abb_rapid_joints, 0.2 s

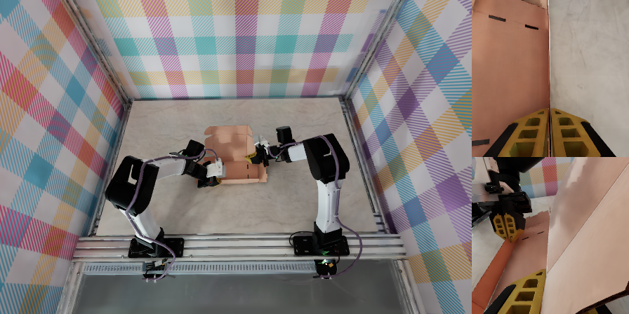R joints 15 123 60 18 -72 -38, 361 -44 64, -4 97 -22, 99 2 -10, 2. L joints -24 100 49 -20 37 59, 264 79 31, -2 -65 -76, -100 -1 3, 1. Camera -162 0 963, 50 0 -86, -1 -100 -1
T_ROB_R: MoveAbsJ [15.2,122.5,59.6,17.5,-72.1,-38.2], vmax, fine, tool0;
T_ROB_R: g_MoveTo 2.3;
T_ROB_L: MoveAbsJ [-24.0,100.2,48.7,-19.6,36.6,58.5], vmax, fine, tool0;
T_ROB_L: g_MoveTo 1.3;

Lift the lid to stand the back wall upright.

T_ROB_R: MoveAbsJ [15.1,125.0,57.8,24.0,-70.4,-40.2], vmax, fine, tool0;
T_ROB_R: g_MoveTo 0.0;
T_ROB_L: MoveAbsJ [-24.0,100.2,48.7,-19.6,36.4,58.5], vmax, fine, tool0;
T_ROB_L: g_MoveTo 0.0;
